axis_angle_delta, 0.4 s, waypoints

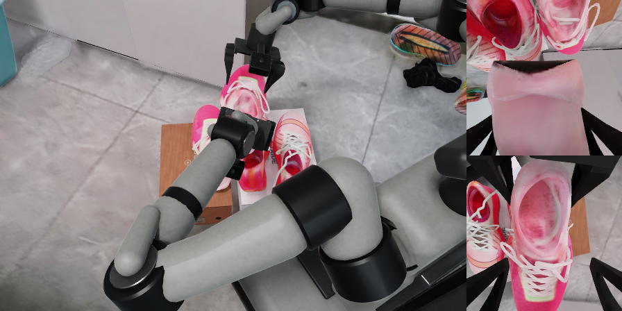R 469 31 421, -15 37 -92, 56 80 23, 89. L 406 76 361, 61 -34 -71, 65 73 21, 80. Camera -66 379 1077, 48 -28 -83, -50 -87 0

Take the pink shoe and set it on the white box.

right position: -1.6 1.3 -5.2; rotation: -0.08 0.86 0.51 0.5; gripper: 8.7
left position: -0.2 -0.2 0.0; rotation: -0.65 -0.55 -0.52 0.4; gripper: 5.5
